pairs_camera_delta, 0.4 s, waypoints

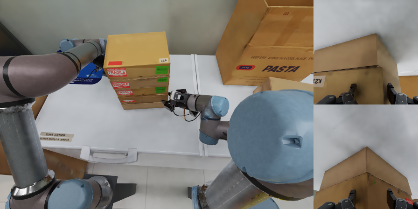R 54 -35 765, -62 -14 77, -62 69 -37, 55. L -210 -186 859, 85 51 15, 41 -80 44, 56. Camera 769, -2 -49 -87

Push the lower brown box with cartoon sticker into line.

R: position x=+34 y=+2 z=-53 rotation rx=-0.2 ry=+0.0 rz=+0.0 grip=+32 | L: position x=-52 y=-32 z=-34 rotation rx=-0.2 ry=-0.2 rz=+0.0 grip=+32
